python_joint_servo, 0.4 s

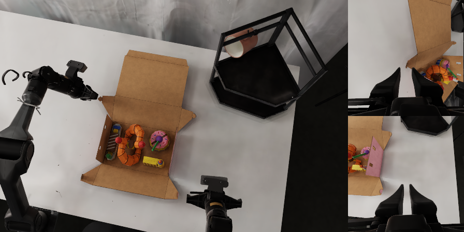R joints 7 52 -37 3 49 -5, 220 -269 160, 48 6 -87, 13 -99 1, 15. L joints 3 124 -101 -35 67 30, 471 219 92, 14 -49 -86, -25 -86 45, 30. Camera 122 -165 1272, 27 6 -96, 21 -98 0
right.servo_j([0.123, 0.907, -0.644, 0.061, 0.858, -0.081])
right.gripper.move(0.015)
left.servo_j([0.051, 2.171, -1.755, -0.615, 1.173, 0.520])
left.gripper.move(0.030)

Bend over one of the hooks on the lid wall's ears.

right.servo_j([0.123, 0.905, -0.643, 0.061, 0.855, -0.081])
right.gripper.move(0.016)
left.servo_j([0.050, 2.175, -1.743, -0.630, 1.175, 0.537])
left.gripper.move(0.031)
